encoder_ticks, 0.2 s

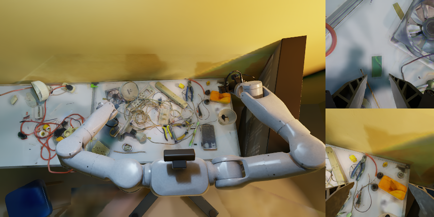R joints -102 30 92 -114 123 34 -9, 459 -300 325, 55 15 -82, 25 -97 -1, 82. L joints 14 -19 19 -94 -150 7 54, 392 399 55, 18 18 -97, 71 -70 0, 33. Camera 7 51 1341, 31 0 -95, -3 -100 -2
890,2394,3093,754,3446,2433,1945,82,2205,1832,2268,975,344,2132,2665,33

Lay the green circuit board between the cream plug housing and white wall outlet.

890,2394,3093,754,3446,2433,1945,82,2212,1825,2270,988,346,2131,2657,33
